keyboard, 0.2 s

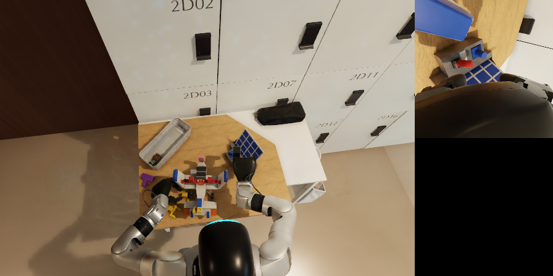R 122 991 439, -10 70 70, -28 -70 66, 45, tips -31 56 132, -31 108 127, -56 43 54. L -113 1061 311, 63 78 0, -17 14 97, 23, tips 7 69 129, 3 97 131, 43 42 58. Camera 1115, 0 88 47, 100 0 0

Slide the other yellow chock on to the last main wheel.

R> z4 L> a12 r19 s9 i1 e3 j3 z19 thumb 1 -4 1 index 1 4 1
